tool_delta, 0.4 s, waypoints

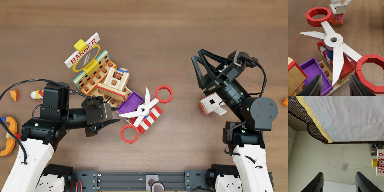R 144 549 270, -66 -20 72, -23 97 6, 38. L -81 720 162, 86 48 19, 21 2 -98, 33. Camera 896, 1 96 29, 100 -1 0

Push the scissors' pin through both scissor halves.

R500500500500500500501 L489495468500497497509
